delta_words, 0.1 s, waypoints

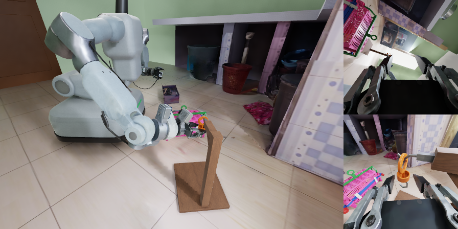R 132 375 539, 80 33 50, 53 0 -85, 54. L -70 312 1235, 67 -9 -73, 26 -90 34, 61. Camera 712, 0 49 87, 100 0 0

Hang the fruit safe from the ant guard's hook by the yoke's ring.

R left 26 up 11 near 15 open 1 L near 1 tipaway 0 open 1
